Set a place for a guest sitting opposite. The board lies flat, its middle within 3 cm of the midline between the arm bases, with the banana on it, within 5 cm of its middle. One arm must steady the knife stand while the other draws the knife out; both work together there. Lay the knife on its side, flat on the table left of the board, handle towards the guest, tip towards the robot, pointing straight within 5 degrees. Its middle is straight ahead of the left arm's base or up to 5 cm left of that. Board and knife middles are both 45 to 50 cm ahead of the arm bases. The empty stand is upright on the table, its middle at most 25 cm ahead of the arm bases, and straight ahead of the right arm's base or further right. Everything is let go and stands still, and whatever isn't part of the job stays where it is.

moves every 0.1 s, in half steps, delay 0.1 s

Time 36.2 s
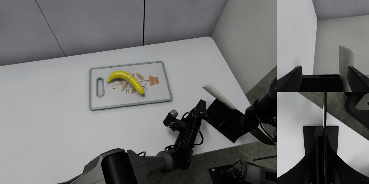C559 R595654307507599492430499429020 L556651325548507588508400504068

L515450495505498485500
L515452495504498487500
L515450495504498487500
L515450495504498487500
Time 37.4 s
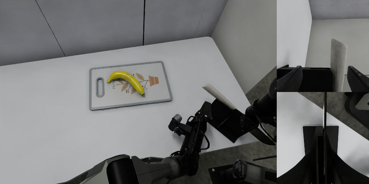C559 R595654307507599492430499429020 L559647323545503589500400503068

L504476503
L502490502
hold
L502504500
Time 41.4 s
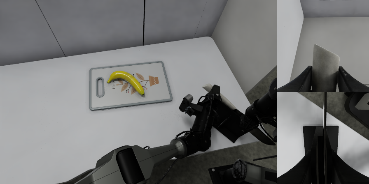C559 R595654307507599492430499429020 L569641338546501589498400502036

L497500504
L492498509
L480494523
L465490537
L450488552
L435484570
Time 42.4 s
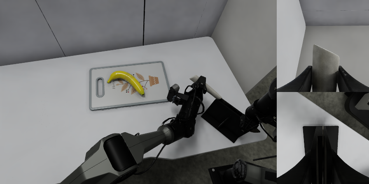C559 R595654307507599492430499429020 L556643352547504588499400504035

L435460570506498499490
L435450568507498497490
L436444566507500497490
L436440566507500495490
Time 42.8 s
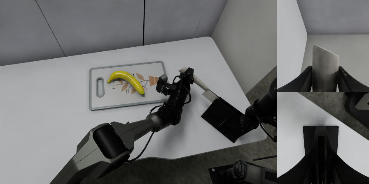C559 R595654307507599492430499429020 L548642361546505588501400505035

L435434568507500493490
L438430564507498493490
L434426564507498495490
L432424561506498499490
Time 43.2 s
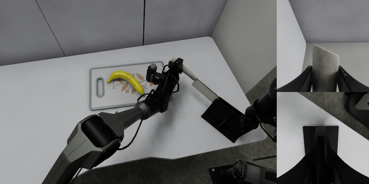C559 R595654307507599492430499429020 L537639372547506588503400505035

L433422557506498499490
L426420552507500509490
L421420545505500517490
L420422539506500523490
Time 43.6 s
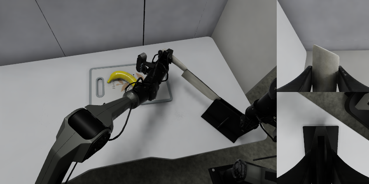C559 R595654307507599492430499429020 L527634380547510588509401507035

L417432532505500529490
L414442528504500533490
R500500498500500500540 L411450523502500535490
R500500500500500500540 L407452522502502535490
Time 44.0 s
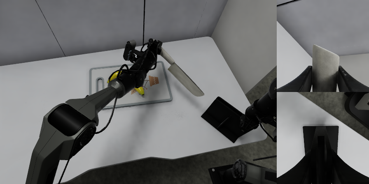C559 R595654307507599492430499429026 L514630384546521587528404508035

R500500500502500500533 L405458522502502535490
R502494502502500500513 L403462522500502536490
R502494502 L403468520498500534490
R502494502 L404472516498502536490
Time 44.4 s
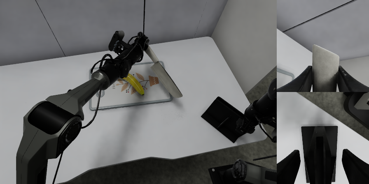C559 R595655307506599492429498429059 L500630387542534584548413511035

R502488502 L406472516498502534490
R502480502 L406472516498502534490
R503460505 L408472516499502530490
R503444505502500498500 L408472516499502528490
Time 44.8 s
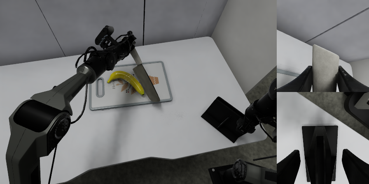C559 R595654307506600492429499429059 L487633388537546580564424514035

R507432517511500496500 L408474516499504530490
R511428530515500495500 L406476516497504530490
R514428539519498493500 L408478514497502528490
R515428543524498492500 L409484512495502528490
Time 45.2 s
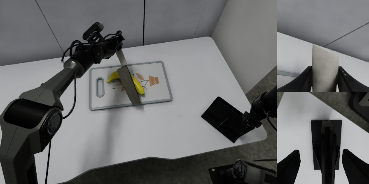C559 R596644311508600498429505430059 L474635389531557576576437517035

R514428545526498490500 L407492510493504527490
R516430545526500490500 L411496511493504527490
R512444535519500493500 L409504511491504527490
R508460522513500496500 L409510509489504527490
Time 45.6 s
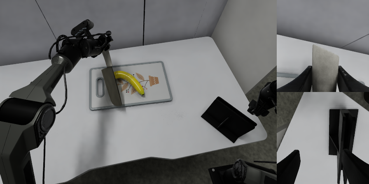C559 R599634319513598512430518431059 L460637390524567571585450518035

R504472513509500497500 L410510507488504524490
R503480507 L410512505488504524490
R502486502 L408514502488504524490
R500488502 L411514501488504522490
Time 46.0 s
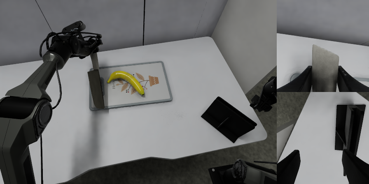C559 R600630321514598516430522432059 L445644390516577562592465519035

R500490500 L411516499486504522490
R500490500 L411516499486504520490
R500490500 L413516497486504520490
R500492500 L412518493484504520490
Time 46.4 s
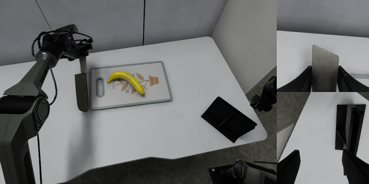C559 R600630321514598517430522432059 L434649389510583554595476520035

R500496500 L412520491485502518490
L415522489485502518490
L417522488485502516490
L425518489485504514490
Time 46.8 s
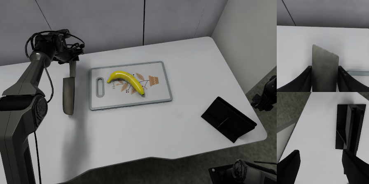C559 R600629321515597517430522432059 L420657387503590544597487520035

L439508491490504512490
L447504491492502511490
L455500492494502509490
L461496493495502507490
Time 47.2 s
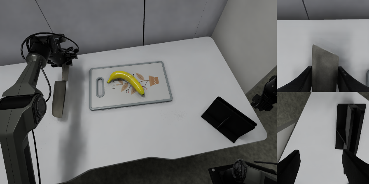C559 R600629321515597517430522432059 L413661385499593537598493518035

L462494495495502505490
L466492496
L470490497497500504490
L474490498
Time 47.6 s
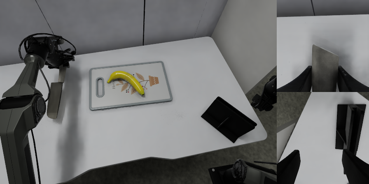C559 R600629321515597517430522432059 L409663384498594534598495518035

L474490496499500504490
L472490495499500506490
L474490496
L480488499
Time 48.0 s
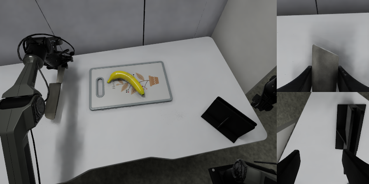C559 R600629321515597517430522432059 L408664384498594533598496517035

L484486499
L486484500
L486482500
L486482500
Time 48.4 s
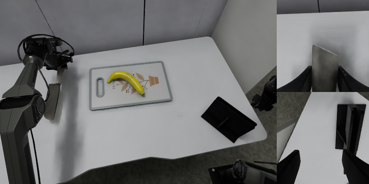C559 R600629321515597517430522432059 L407665383497595532598497517035

L487482502
L491484503
L496486501
L500490502
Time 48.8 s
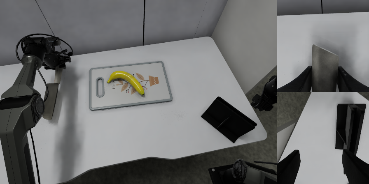C559 R600629321515597517430522432059 L406664383496595532598498518035

L500494500
hold
hold
hold
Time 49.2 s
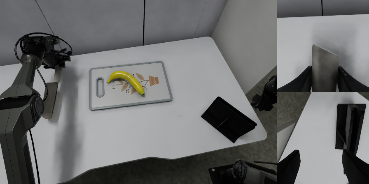C559 R600629321515597517430522432059 L405662383496594533598498518035

L500504498
L500504498
hold
hold
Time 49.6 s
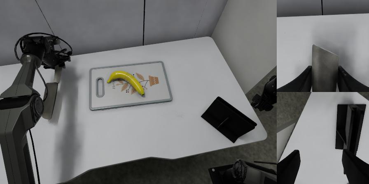C559 R600629321515597517430522432059 L406663383496594533598498518035

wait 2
L501514504
L501528504
L503548507500498500490
L503564507
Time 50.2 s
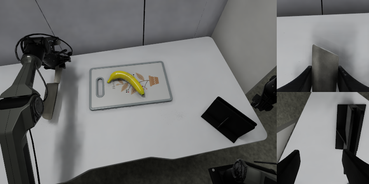C559 R600629321515597517430522432059 L405664383496594534598498517035

L504564503
L504556501
L504536501
L504522501
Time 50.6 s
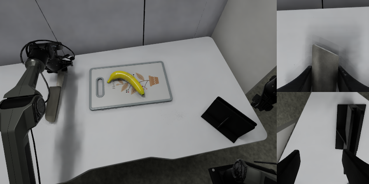C559 R600629321515597517430522432059 L405671383496594533598498518035

L504514501498498500526
L504514501498498500526
L504514501498498498522
L504514501
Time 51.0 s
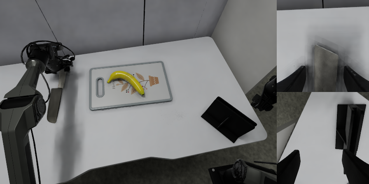C559 R600629321515597517430522432059 L405672384495594533598499518058

L504514499
L504514499
L504510499
L503494494
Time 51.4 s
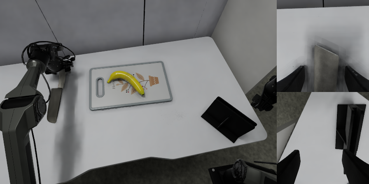C559 R600629321515597517430522432059 L405673384495594533598498519060

L504480490
L505454481500500500530
L507430471502500500530
L507416459508500501517
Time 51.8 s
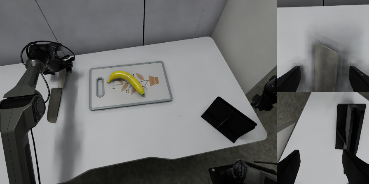C559 R599629321515597517430522432059 L405670382495594532598498519080

L508412453514500502500
L511416451520500503500
L510418453524502504500
L510420453526502504500
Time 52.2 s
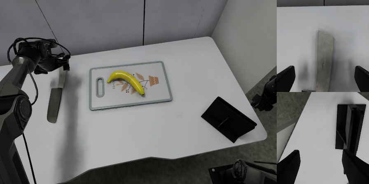C559 R599629321515597517430522432059 L407655373495592539598497520090

L510420453526502504500
L508436465520502503500
L506452475515502505500
L504474487510502504500
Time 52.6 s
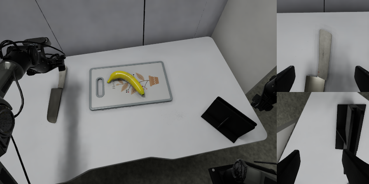C559 R599629321515597517430522432059 L408644367493587548598497519090

L503486492506502503500
L504492499
L504494499
L504494499
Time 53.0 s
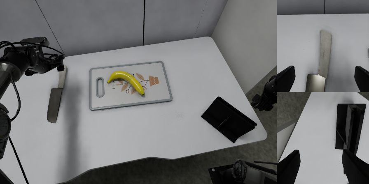C559 R599629321515597517430522432059 L408644366493587549598497520090

L504494499
L504494501
L502496500
hold
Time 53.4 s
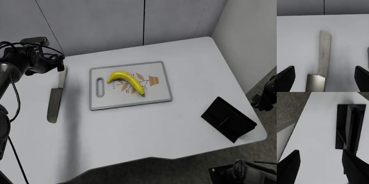C559 R599629321515597517430522432059 L408643366493586550598497519090

hold
hold
hold
hold
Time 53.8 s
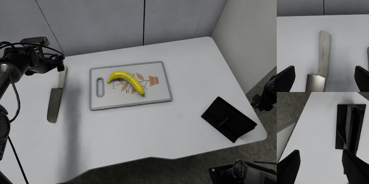C559 R599629321515597517430522432059 L408643366493586550598498519090

hold
hold
hold
hold
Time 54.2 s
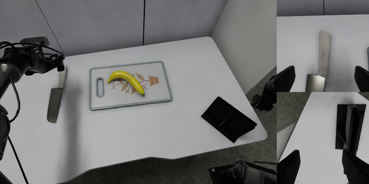C559 R599629321515597517430522432059 L408643366493586550598498519090

hold
hold
hold
hold
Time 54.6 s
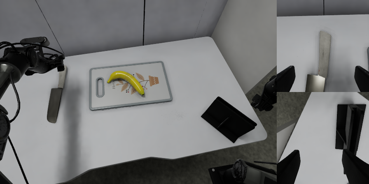C559 R599629321515597517430522432059 L408643366493586550598498519090

hold
hold
hold
hold
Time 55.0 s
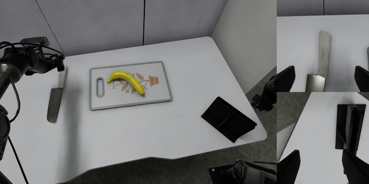C559 R599629321515597517430522432059 L408643366493586550598498519090

done
